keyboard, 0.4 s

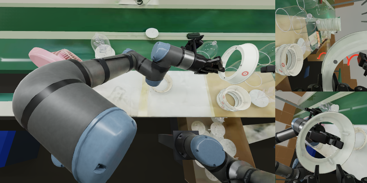R 476 357 213, -90 42 13, 44 84 32, 32. L 377 451 261, 96 27 -11, 26 -96 -12, 19. Camera 758, 1 94 33, 100 -1 0

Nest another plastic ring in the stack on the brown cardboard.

R> a5 r30 w11 k7 e4 j5 x1 L> x18
